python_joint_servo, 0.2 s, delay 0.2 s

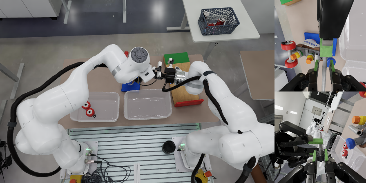R joints 10 -28 4 -156 106 106 -61, 378 -86 308, 16 99 1, 37 -6 -93, 17. L joints -56 -6 1 -107 16 114 42, 384 -44 314, 32 -5 -95, -93 15 -32, 26. Camera -146 5 1179, 43 -3 -90, -5 -100 1
right.servo_j([0.181, -0.483, 0.062, -2.729, 1.854, 1.852, -1.062])
right.gripper.move(0.017)
left.servo_j([-0.983, -0.105, 0.014, -1.864, 0.273, 1.988, 0.732])
left.gripper.move(0.026)

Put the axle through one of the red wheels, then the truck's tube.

right.servo_j([0.182, -0.483, 0.061, -2.727, 1.854, 1.852, -1.060])
right.gripper.move(0.000)
left.servo_j([-0.992, -0.178, -0.005, -1.865, 0.272, 1.910, 0.726])
left.gripper.move(0.067)
